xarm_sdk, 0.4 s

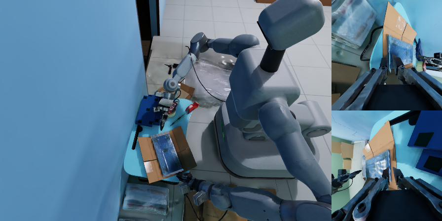R 467 31 45, 20 73 -65, 22 -68 -70, 14. L 368 328 47, 60 -45 -66, 24 -68 69, 13. Camera 433 573 1082, 0 -55 -83, -100 -1 0
right.set_servo_cartesian([466.5, 31.3, 44.9, -133.1, -17.1, 0.2])
right.set_gripper_position(115)
left.set_servo_cartesian([368.2, 327.9, 46.9, 133.6, -17.9, 36.9])
left.set_gripper_position(113)

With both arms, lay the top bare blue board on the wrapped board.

right.set_servo_cartesian([480.9, -49.4, 83.8, -133.3, -18.8, -7.7])
right.set_gripper_position(118)
left.set_servo_cartesian([401.9, 261.6, 66.2, 133.5, -18.4, 32.4])
left.set_gripper_position(119)
